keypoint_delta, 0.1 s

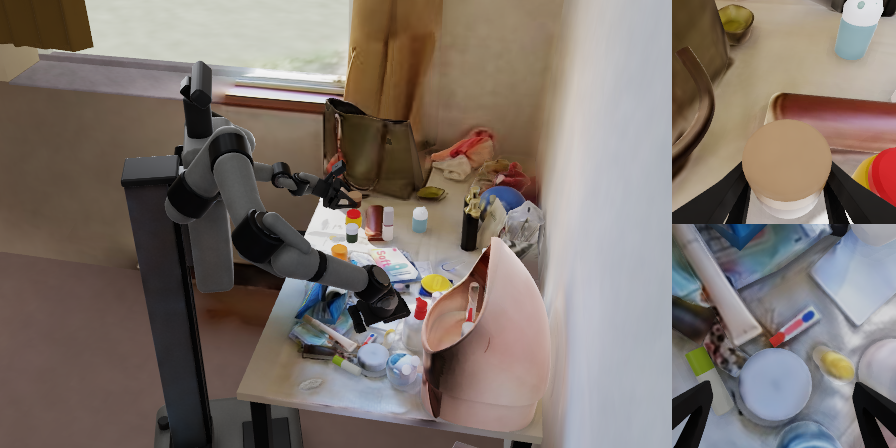R 90 1180 1306, -16 91 38, 90 -2 43, 89. L 54 1236 1938, 91 42 2, 2 0 -100, 44. Camera 1287, 0 56 83, 100 0 0

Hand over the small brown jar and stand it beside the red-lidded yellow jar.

R499507497492497495499502500 L503506499501496510502495488
